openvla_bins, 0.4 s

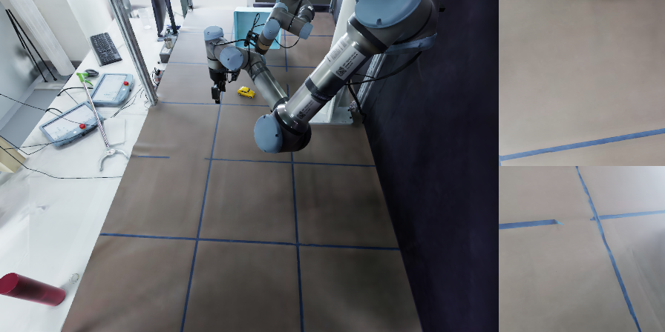R 34 -632 1525, -24 8 97, 35 -92 16, 87. L -137 -331 1239, 0 58 81, -23 79 -57, 87. Camera 1012, 0 -58 -81

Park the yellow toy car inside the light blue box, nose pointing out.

150 191 66 78 129 132 253 128 128 128 128 128 128 254
